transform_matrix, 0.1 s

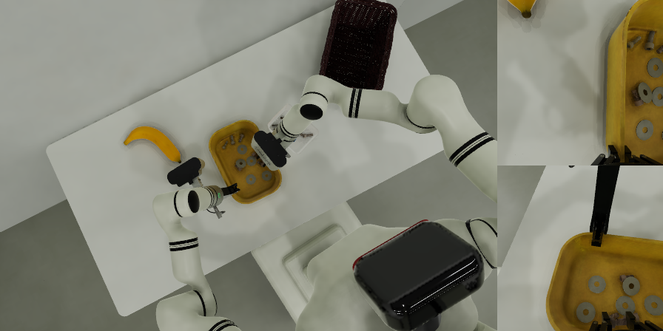R 348 25 76, -8 41 -91, 99 10 -4, 24. L 318 158 49, -7 -29 -95, -8 -95 29, 9. Camera 273 122 1007, 9 -5 -99, -53 -85 0
right matrix: -0.075 0.994 -0.082 0.348 0.908 0.102 0.406 0.025 0.412 -0.044 -0.910 0.076; gripper: 0.024
left matrix: 0.994 -0.080 -0.075 0.318 -0.098 -0.953 -0.287 0.158 -0.048 0.293 -0.955 0.049; gripper: 0.009

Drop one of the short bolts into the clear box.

right matrix: -0.079 0.994 -0.082 0.350 0.908 0.105 0.406 0.021 0.412 -0.042 -0.910 0.092; gripper: 0.016
left matrix: 0.994 -0.079 -0.076 0.318 -0.098 -0.953 -0.288 0.159 -0.050 0.294 -0.955 0.049; gripper: 0.005
